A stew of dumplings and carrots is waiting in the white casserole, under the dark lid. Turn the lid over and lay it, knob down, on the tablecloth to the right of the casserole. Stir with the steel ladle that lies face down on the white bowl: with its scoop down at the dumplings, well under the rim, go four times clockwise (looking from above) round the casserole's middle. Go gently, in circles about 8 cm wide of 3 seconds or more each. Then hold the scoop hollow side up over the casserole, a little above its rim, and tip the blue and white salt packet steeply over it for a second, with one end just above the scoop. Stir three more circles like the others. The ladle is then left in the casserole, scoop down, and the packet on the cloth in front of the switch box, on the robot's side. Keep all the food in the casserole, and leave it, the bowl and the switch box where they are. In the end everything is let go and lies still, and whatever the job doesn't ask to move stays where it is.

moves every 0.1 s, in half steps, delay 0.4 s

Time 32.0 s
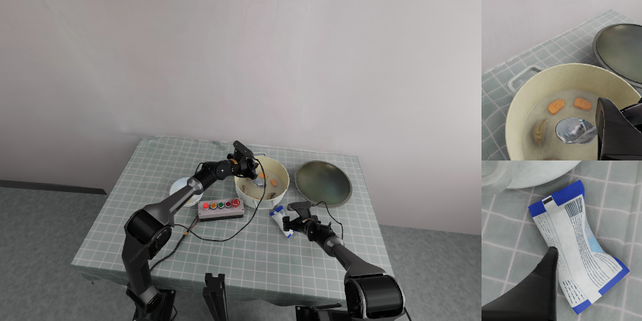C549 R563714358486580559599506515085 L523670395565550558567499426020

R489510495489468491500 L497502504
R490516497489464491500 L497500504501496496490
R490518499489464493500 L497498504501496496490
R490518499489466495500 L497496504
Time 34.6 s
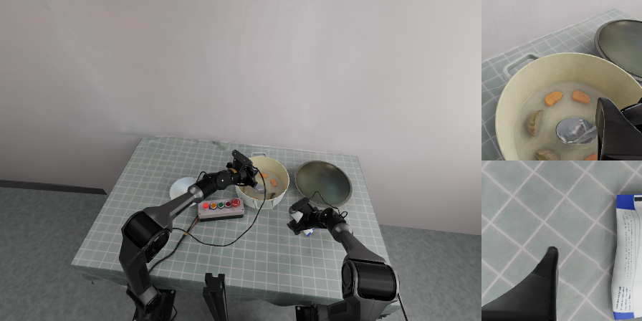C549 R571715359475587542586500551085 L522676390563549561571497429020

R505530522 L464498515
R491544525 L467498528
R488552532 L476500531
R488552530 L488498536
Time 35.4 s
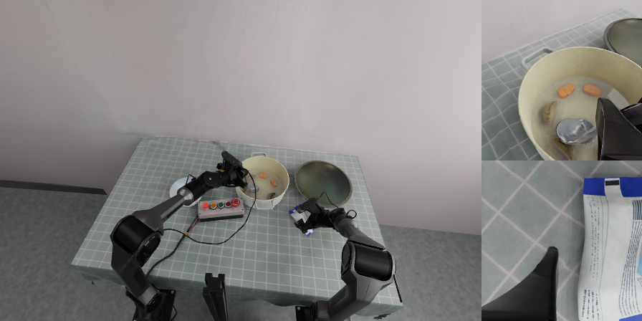C549 R576725364472586542586503551085 L513676393562547563571498430020

R496508502 L536504534496504502490
R496504500500498498476 L542510527496504502490
R496504500500498498478 L549516518497506504490
R496504499500498498462 L555518503497506504490
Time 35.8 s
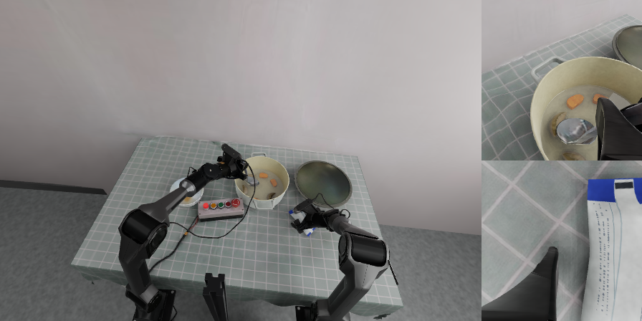C549 R575730366473587542586502551084 L515674401563546563572497430020

R496504499500498498472 L558516495497506504490
R498500496500498500480 L556512483496504502490
R499498494500500500481 L556510477
R503486490500500500481 L550510468
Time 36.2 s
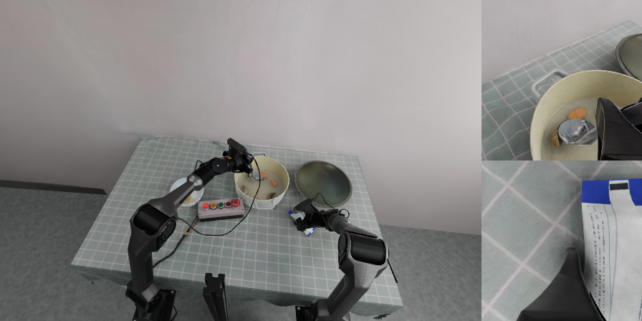C549 R575730367474587543586501551053 L521675406563546563572497430020

R506474485 L544506464
R507454475 L533500458
R510440467502498502490 L522500453
R502432464506500503490 L510498448
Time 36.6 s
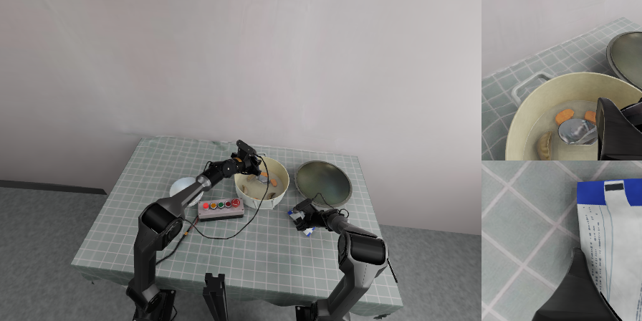C549 R575730367474587543586501551053 L529676403563548561571496429020

R494428465509502505490 L502494447
R479426474515506508490 L492494451
R470426486517510510490 L484494454
R465434496520510512490 L475498461
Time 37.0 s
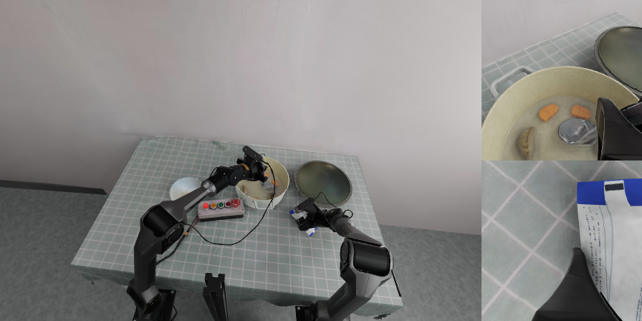C549 R576722363473586544586500551053 L532677396563549560571496429020

R465438506520512514490 L472498465
R475454507516510512490 L469496476
R485464508511510509490 L466496484
R494478503507508505490 L467496492
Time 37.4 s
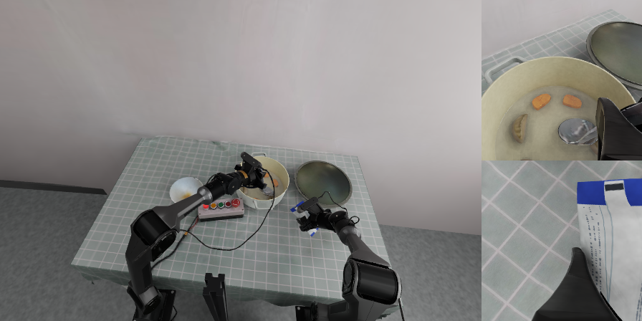C549 R572711361472580552587499549053 L529677389563549561571496430019

R498486500504506501490 L466496500
R500490500 L468496506
R500492500 L469496510
R502494500 L467498514
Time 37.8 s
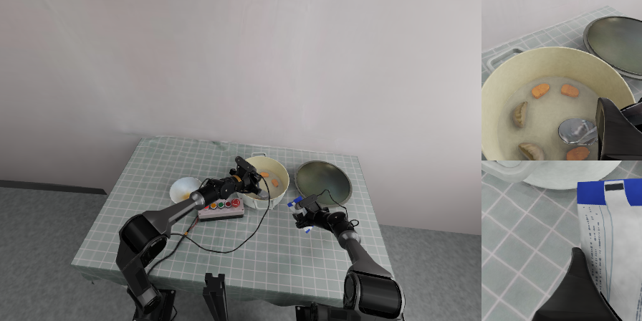C549 R568705362470576558589501546053 L524677385564549560570496429019

R502492500 L468500518498502502490
R502494500 L473502524
L477502527
L486498536
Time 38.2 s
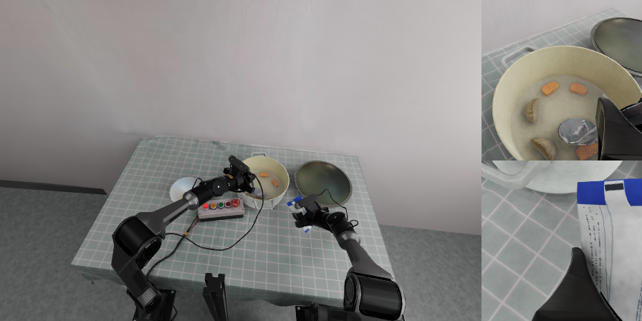C549 R568705362470575559590501544053 L518676387563547562571497430019

L495500543
L507502543
L515502542
L525502539
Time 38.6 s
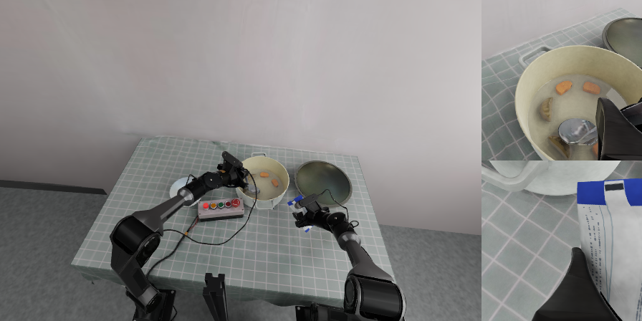C549 R568704362471575560590500544053 L513676392562547562572497430019

L533504536
L540506529
L545506523
L552508510498504502490
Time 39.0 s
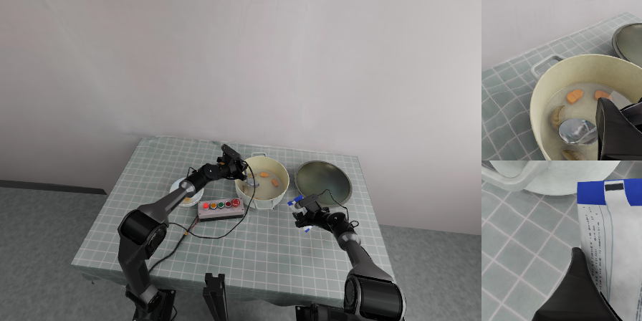C549 R568704362471575560590500544053 L514675401563547562571497430019

L556508499498506502490
L559508487
L558506481
L551504472
